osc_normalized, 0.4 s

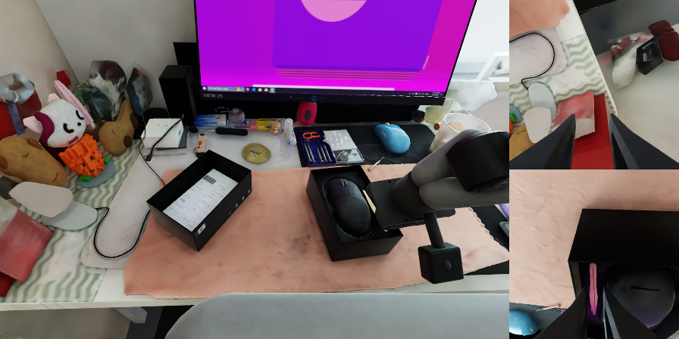R 311 -164 74, 32 -3 -95, -14 99 -7, 12. L 191 372 223, 1 0 -100, -94 34 -1, 28. Base. Camera 64 59 444, 69 0 -72, 0 -100 0

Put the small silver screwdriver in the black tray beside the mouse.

[0.118, -0.059, 0.186, 0.014, 0.028, -0.093, 0.73, 0.000, 0.000, 0.000, 0.000, 0.000, 0.000, 0.35, 0.000, 0.000, 0.000]
